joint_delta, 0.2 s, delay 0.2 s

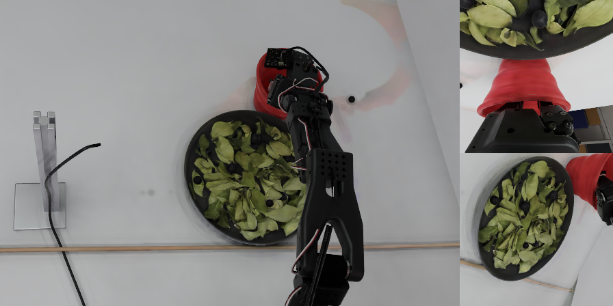R joints 11 58 -61 25 78, 382 -74 69, 62 -15 -77, 33 94 8, 10. Camera -32 257 753, 38 -30 -87, -12 -95 27

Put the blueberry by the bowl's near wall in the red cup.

R500493514499494515
